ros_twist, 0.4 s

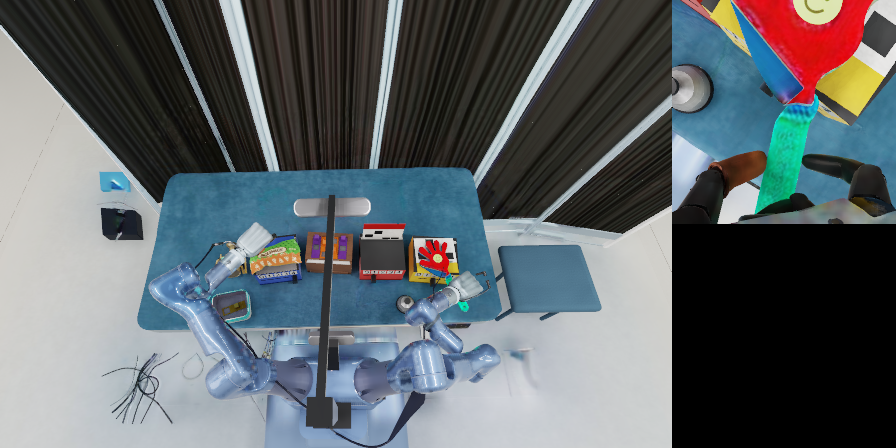R 307 -422 135, 21 14 -97, 55 -83 0, 26, tips 3 101 111, -8 125 134, -13 79 74, -29 84 66, -47 88 59. L 448 237 209, 18 -18 -97, 68 -69 25, 25, tips -2 102 112, 15 127 134, 23 76 91, 36 81 75, 55 88 71. Camera -86 -26 1383, 46 1 -89, -1 -100 -2

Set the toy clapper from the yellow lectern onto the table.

right_twist: {linear: {x: -0.001, y: 0.000, z: 0.041}, angular: {x: 0.00, y: 0.00, z: 0.00}}
right_gripper: {position: 0.000}
right_thumb: {thumb_x: 0.000, thumb_y: 0.000, thumb_z: 0.000}
right_index: {index_x: 0.000, index_y: 0.000, index_z: 0.000}
right_middle: {middle_x: 0.000, middle_y: 0.000, middle_z: 0.000}
right_ring: {ring_x: 0.000, ring_y: 0.000, ring_z: 0.000}
right_little: {little_x: 0.000, little_y: 0.000, little_z: 0.000}
left_twist: {linear: {x: 0.000, y: 0.000, z: 0.000}, angular: {x: 0.00, y: 0.00, z: 0.00}}
left_gripper: {position: 0.030}
left_thumb: {thumb_x: 0.000, thumb_y: 0.000, thumb_z: 0.000}
left_index: {index_x: 0.000, index_y: 0.000, index_z: 0.000}
left_middle: {middle_x: 0.000, middle_y: 0.000, middle_z: 0.000}
left_ring: {ring_x: 0.000, ring_y: 0.000, ring_z: 0.000}
left_little: {little_x: 0.000, little_y: 0.000, little_z: 0.000}
